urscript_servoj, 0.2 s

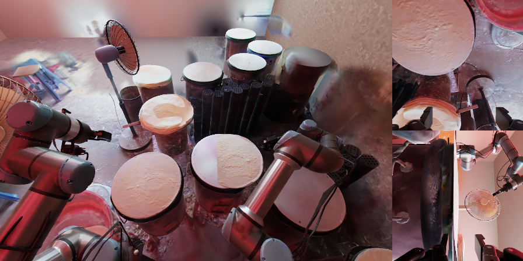R joints 48 -25 52 -27 -52 -90, 592 -431 827, -18 98 0, 0 0 100, 39. L joints 73 -126 113 -104 -81 -15, 374 375 1163, 48 3 -88, -1 100 2, 87. Camera -60 -31 1703, 67 1 -75, 0 -100 -1
servoj([0.8435, -0.4405, 0.9035, -0.4640, -0.9019, -1.5649]) # right
rq_move(140) # right
servoj([1.2753, -2.2012, 1.9695, -1.8100, -1.4123, -0.2602]) # left
rq_move(1) # left

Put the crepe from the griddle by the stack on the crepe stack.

servoj([0.8539, -0.4654, 0.9497, -0.4901, -0.8918, -1.5648]) # right
rq_move(141) # right
